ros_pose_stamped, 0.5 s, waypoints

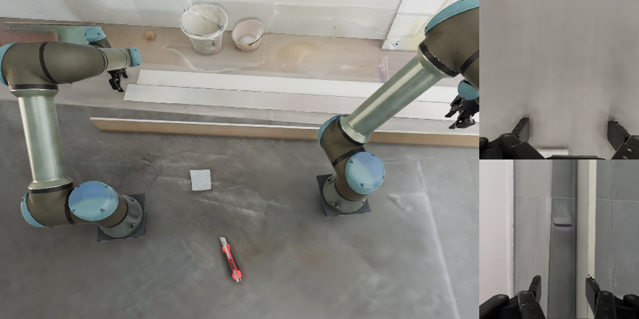R 257 -933 135, 0 0 -100, -99 17 0, 54. L 741 509 0, 0 0 -100, 98 -19 0, 88. Camera -281 -13 1122, 42 -3 -91, -10 -99 -2
right_pose: {position: {x: 0.2566, y: -0.9332, z: 0.1348}, orientation: {x: 0.644, y: -0.765, z: -0.002, w: 0.000}}
right_gripper: {position: 0.0536}
left_pose: {position: {x: 0.7410, y: 0.5089, z: 0.0005}, orientation: {x: 0.771, y: 0.637, z: -0.001, w: 0.001}}
left_gripper: {position: 0.0876}

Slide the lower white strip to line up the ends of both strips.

right_pose: {position: {x: 0.2135, y: -0.9151, z: 0.1344}, orientation: {x: 0.644, y: -0.765, z: 0.002, w: 0.004}}
right_gripper: {position: 0.0480}
left_pose: {position: {x: 0.7342, y: 0.4718, z: 0.0010}, orientation: {x: 0.771, y: 0.636, z: 0.000, w: 0.003}}
